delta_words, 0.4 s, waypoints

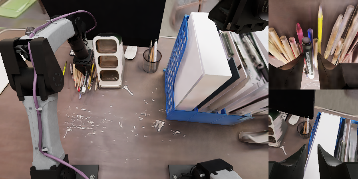R 172 152 262, -17 34 93, 98 0 18, 20. L -239 537 388, 0 100 0, 100 0 -2, 24. Camera 557, 0 88 48, 100 0 0

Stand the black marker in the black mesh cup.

R right 0 tipaway 0 open 1 L left 6 down 2 near 5 ccw 1 open 1
